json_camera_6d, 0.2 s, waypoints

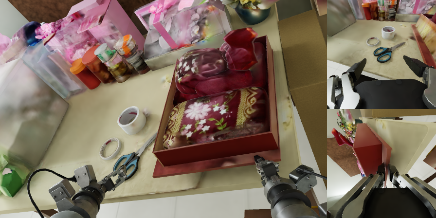R 222 121 728, -3 -30 95, 38 88 29, 12. L -154 189 904, 16 -20 97, 85 -47 -24, 97. Camera 705, -50 -60 -63
{"right": {"position": [0.222, 0.121, 0.728], "rotation": [0.926, -0.368, -0.084, 0.376, 0.879, 0.292], "gripper": 0.012}, "left": {"position": [-0.154, 0.189, 0.904], "rotation": [-0.498, -0.862, -0.096, 0.852, -0.466, -0.238], "gripper": 0.097}}

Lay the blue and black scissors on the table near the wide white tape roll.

{"right": {"position": [0.229, 0.136, 0.738], "rotation": [0.928, -0.364, -0.080, 0.371, 0.886, 0.278], "gripper": 0.000}, "left": {"position": [-0.154, 0.189, 0.904], "rotation": [-0.497, -0.862, -0.096, 0.853, -0.465, -0.239], "gripper": 0.097}}
